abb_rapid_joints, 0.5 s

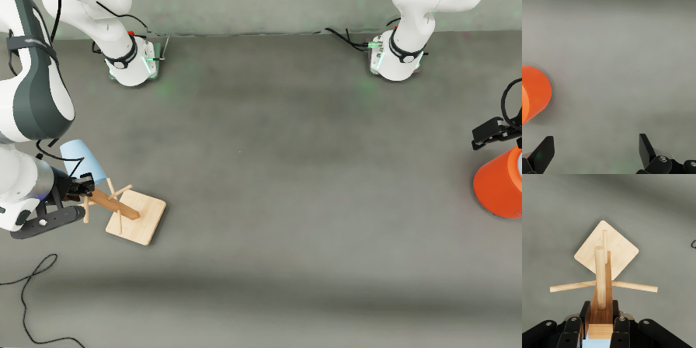R joints 5 22 5 -78 -4 91 -10, 619 -423 353, -15 -6 -99, 37 -93 1, 27. L joints -7 1 4 -94 0 92 -4, 548 500 446, -4 0 -100, 1 -100 0, 89. Camera 831 29 1052, -35 -3 -94, 0 100 -3
T_ROB_R: MoveAbsJ [4.8,22.0,4.6,-78.4,-3.6,90.8,-10.3], vmax, fine, tool0;
T_ROB_R: g_MoveTo 27.2;
T_ROB_L: MoveAbsJ [-7.0,0.5,3.7,-93.6,0.2,91.7,-3.7], vmax, fine, tool0;
T_ROB_L: g_MoveTo 89.4;

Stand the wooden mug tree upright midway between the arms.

T_ROB_R: MoveAbsJ [4.9,22.9,4.9,-74.6,-3.5,89.3,-10.2], vmax, fine, tool0;
T_ROB_R: g_MoveTo 0.0;
